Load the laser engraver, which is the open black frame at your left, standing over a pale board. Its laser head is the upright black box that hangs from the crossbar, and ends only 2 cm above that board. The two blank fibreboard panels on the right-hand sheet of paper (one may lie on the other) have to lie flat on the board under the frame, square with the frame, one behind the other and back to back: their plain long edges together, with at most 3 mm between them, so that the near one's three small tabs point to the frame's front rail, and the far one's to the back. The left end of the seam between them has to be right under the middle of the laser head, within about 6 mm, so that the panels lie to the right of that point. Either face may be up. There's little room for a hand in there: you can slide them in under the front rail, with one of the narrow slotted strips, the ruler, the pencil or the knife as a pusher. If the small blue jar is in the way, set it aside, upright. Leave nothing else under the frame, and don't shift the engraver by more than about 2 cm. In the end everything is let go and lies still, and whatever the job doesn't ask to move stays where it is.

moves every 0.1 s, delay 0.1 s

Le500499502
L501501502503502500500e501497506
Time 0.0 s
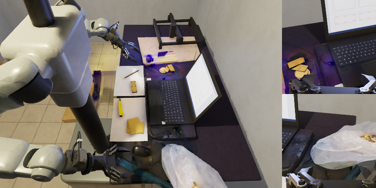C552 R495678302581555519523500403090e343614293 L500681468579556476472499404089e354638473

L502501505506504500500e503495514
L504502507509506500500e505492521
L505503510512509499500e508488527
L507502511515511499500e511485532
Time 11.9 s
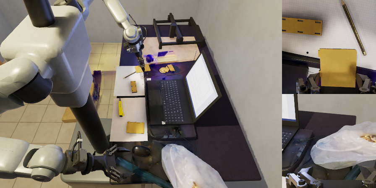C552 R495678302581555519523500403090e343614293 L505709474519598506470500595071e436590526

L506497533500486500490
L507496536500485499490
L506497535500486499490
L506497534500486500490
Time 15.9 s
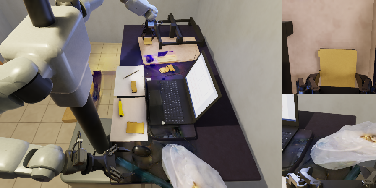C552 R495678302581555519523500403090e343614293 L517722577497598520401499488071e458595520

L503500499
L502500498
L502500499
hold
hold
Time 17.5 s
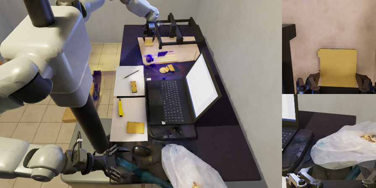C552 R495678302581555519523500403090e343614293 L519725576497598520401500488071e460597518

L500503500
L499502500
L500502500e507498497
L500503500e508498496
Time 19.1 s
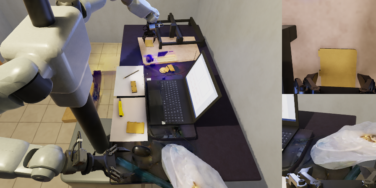C552 R495678302581555519523500403090e343614293 L520726576498598520401500488079e462596517

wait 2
L499481493
L498461487
L501467473499504499500
L501483461498509499500
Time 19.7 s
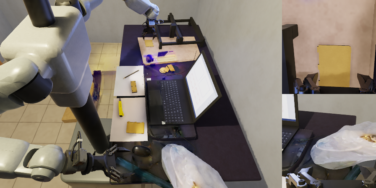C552 R495678302581555519523500403090e343614293 L519715572498598521401500489078e455590520

L497492459498510500500
L497492461498509500505
L498492460498509500505
L498492460498509500505
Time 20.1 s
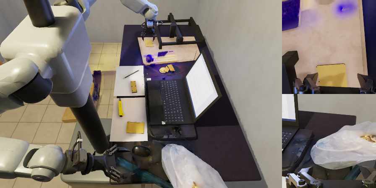C552 R495678302581555519523500403090e343614293 L517712557500598519400499502081e445587524

L497493460498509499505
L497493460498509499500
L497493459499509500500
L498493459499509500500
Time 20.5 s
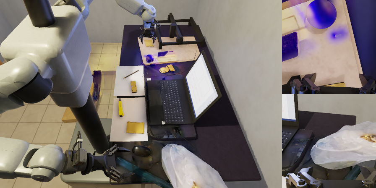C552 R495678302581555519523500403090e343614293 L516709543502598518401499515086e438587526

L497495459498509500500
L496496461499509500500
L497496461499509500500
L497497460499510500500
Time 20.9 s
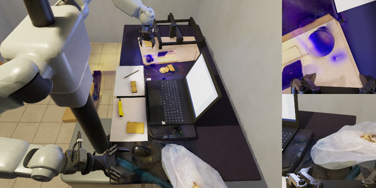C552 R495678302581555519523500403090e343614293 L514708527504599516404499527086e434588527

L496497462499510500500
L496498461499509500500
L496499461499509500500
L496500461499510500500
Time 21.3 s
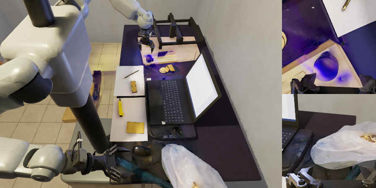C552 R495678302581555519523500403090e343614293 L513707512505599514408499539086e434588527

L496501461499510500500
L495501461499509500500
L495501462500509500500
L496501462500510500500
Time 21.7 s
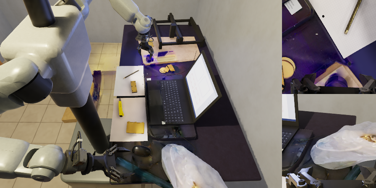C552 R495678302581555519523500403090e343614293 L511708497507599513413500550086e439586525

L496502461499510501500
L496502461499510501500
L496502461500510500500e524497492
L496503461500509500500e525499491
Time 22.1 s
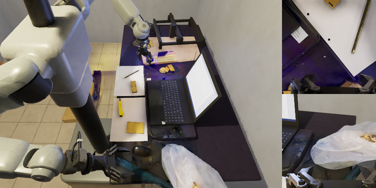C552 R495678302581555519523500403090e343614293 L509709482508599511421499561086e449583523

L496503461499509501500
L496503461499510501500
L496503462499510500500
L495503461499509500500
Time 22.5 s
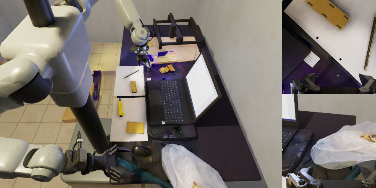C552 R495678302581555519523500403090e343614293 L508710467508599510429499571086e460582518

L495503462500509501500
L495503461500510501500
L496503461499509500500
L495503461499509500500
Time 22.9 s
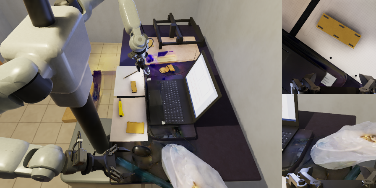C552 R495678302581555519523500403090e343614293 L506712452508599509439498579086e472582510

L495503462499509501500
L496503461499509501500
L497503462499509500500
L496503462499510500500
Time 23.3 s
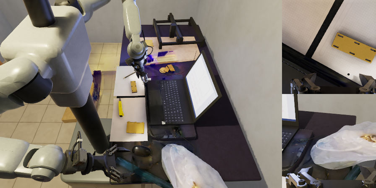C552 R495678302581555519523500403090e343614293 L504713437508599507449498586086e483584501

L496503462500509501500
L497503462500509500500
L498503462499509500500
L496504463499509500500
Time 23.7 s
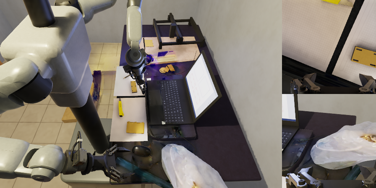C552 R495678302581555519523500403090e343614293 L501715420508600505462498593086e494587487

L497503463500509500500
L496503463500509501500
L497503462499509501500e514513472
L497503462499509500500e513513472
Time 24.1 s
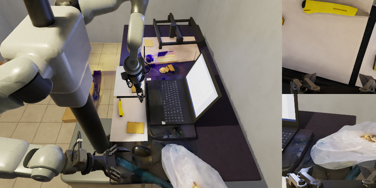C552 R495678302581555519523500403090e343614293 L499716407507600504473498596086e500590477

L497503462499509500500
L497503462499509500500
L498504463500508500500
L497503462500509500500
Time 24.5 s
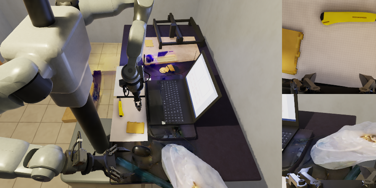C552 R495678302581555519523500403090e343614293 L497718392507600503486498599086e505594464

L497503462499509501500
L497504462499508501500
L498505464499508500500
L497505467499507500500e502517477
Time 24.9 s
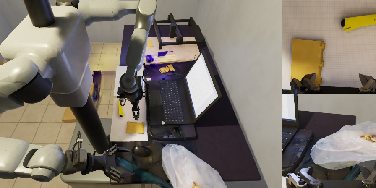C552 R495678302581555519523500403090e343614293 L495720377506600501498499600086e507597453

L499503478500505500500e500516487
L499506482
L500507484
L499508486
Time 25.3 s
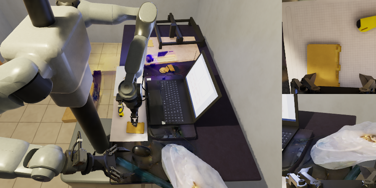C552 R495678302581555519523500403090e343614293 L494722370505600501503499600086e507602446

L500506489
L500505491
L501503492e499510497
L501503493e498510498
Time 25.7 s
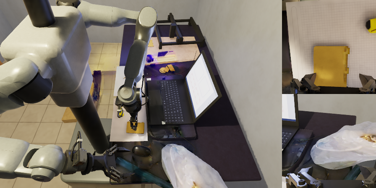C552 R495678302581555519523500403090e343614293 L494725367506600501503499600086e507605442

L500503493
L500503493
L500502493
L500501495
